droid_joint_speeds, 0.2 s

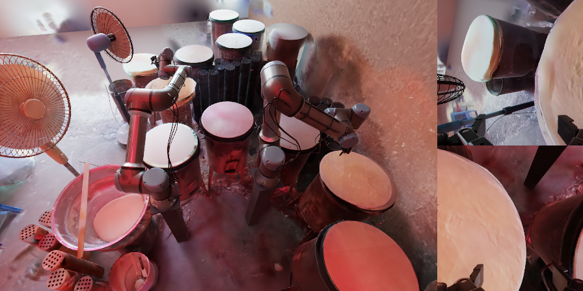R joints -15 -98 127 -119 -90 -42, 25 -710 884, 0 0 -100, 89 46 0, 87. L joints 72 -35 42 -133 -54 -129, 989 283 987, 62 41 -67, -56 -36 -75, 88. Camera -548 115 1823, 62 -14 -77, -22 -98 0

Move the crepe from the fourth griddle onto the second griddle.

[0.00, 0.00, -0.01, 0.01, 0.00, 0.01, 0.00, 0.00, 0.00, 0.00, 0.00, 0.00, 0.00, 0.00]
